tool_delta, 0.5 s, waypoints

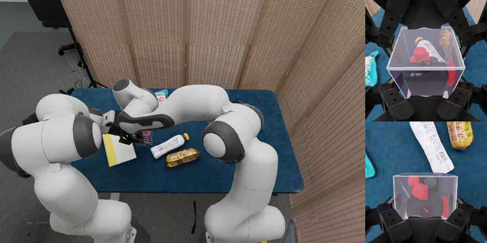R -192 930 582, 11 99 0, 6 0 -100, 78. L -216 959 581, 82 57 7, 8 1 -100, 78. Camera 1110, 1 82 57, 100 -1 0

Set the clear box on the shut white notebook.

R500500500500500499507 L501502501499500500460
